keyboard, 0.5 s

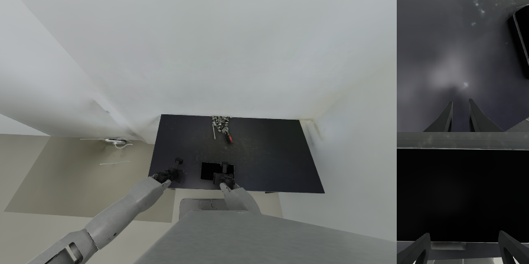R 144 895 136, 2 95 32, 100 0 -8, 70. L -119 904 170, 34 88 34, 89 -19 -41, 16. Base. Head 0 63. Camera 976, -1 89 46, 100 1 0

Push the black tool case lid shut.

R> a3 r41 w1 j1
